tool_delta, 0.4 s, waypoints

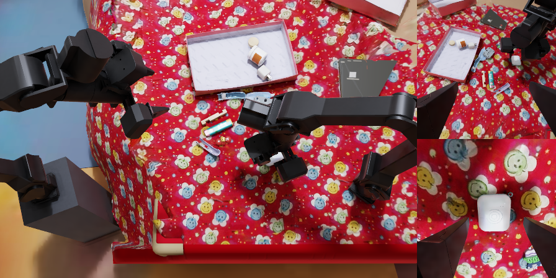R 150 888 303, -1 100 1, -36 -2 93, 65. L -116 649 348, 70 66 28, 38 -2 -93, 86. Camera 934, -2 94 35, 100 2 0

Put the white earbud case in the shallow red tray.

R501498523501500500501 L500500500500500500501
